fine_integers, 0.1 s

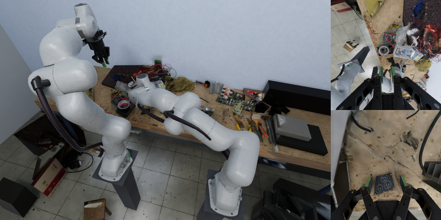R 458 297 13, 10 -1 -99, 3 -100 2, 79. L 398 533 424, 8 -7 -99, 98 -20 9, 27. Camera -450 -107 1014, 67 19 -72, 27 -96 0
45827,29712,1325,31224,489,1566,7908,39756,53336,42351,23549,19152,282,2674

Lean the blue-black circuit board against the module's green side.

46121,30083,1130,31386,535,1546,7960,39754,53324,42351,23529,19179,283,2634
